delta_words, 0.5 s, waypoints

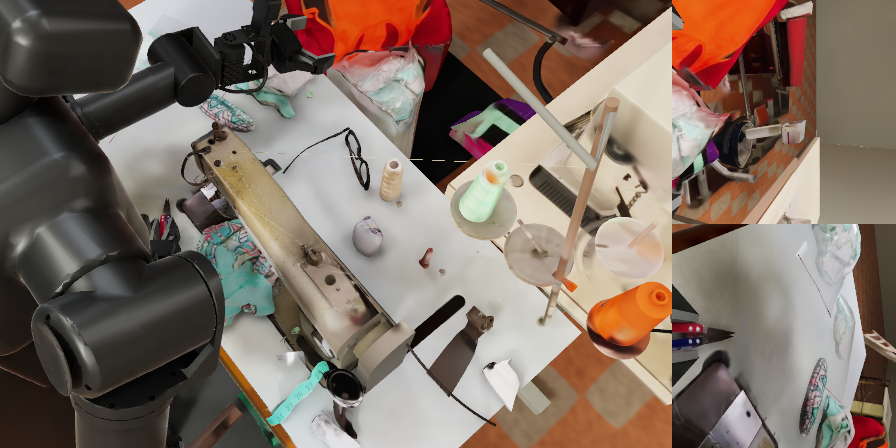R -332 1061 499, -4 47 88, 100 -1 5, 22. L -22 935 856, 84 26 48, 50 -3 -87, 107. Camera 1085, 0 90 43, 100 0 0

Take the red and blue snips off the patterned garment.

R left 1 down 4 away 2 tipaway 0 close 7
